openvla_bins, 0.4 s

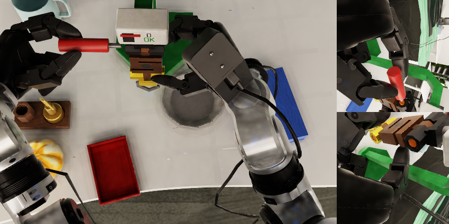R -15 -73 598, -92 15 37, -6 -96 26, 41, tips 2 57 132, 0 108 128, -44 44 62. L -123 -88 562, 99 -9 -5, 7 93 -36, 17, tips 17 -70 128, 17 -90 131, -33 -36 59. Camera 777, 0 -35 -94

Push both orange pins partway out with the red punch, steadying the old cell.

126 129 129 127 126 129 0 130 139 126 130 119 126 128 128 128 129 128 128 128 128 128 0 128 128 128 128 128 128 128 128 128
